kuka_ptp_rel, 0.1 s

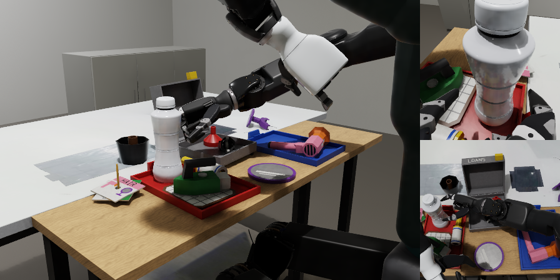R joints -77 -8 93 37 58 -3 -2, 479 194 101, -22 87 -45, 97 25 1, 74, tips 22 51 204, 19 141 200, 3 69 135, -20 76 137, -43 84 138. L joints -115 49 -123 -34 112 5 45, 229 60 198, 24 -63 -74, -95 1 -32, 58, tips 5 75 186, 9 154 181, 20 97 133, 42 104 129, 65 111 125. Camera -164 746 349, 67 -68 -29, -72 -70 0

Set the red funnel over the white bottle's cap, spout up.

R: PTP_REL {A1 -0.07, A2 -1.49, A3 0.02, A4 -0.95, A5 -0.01, A6 0.16, A7 0.09}
R: GRIP(80.6)
L: GRIP(62.2)
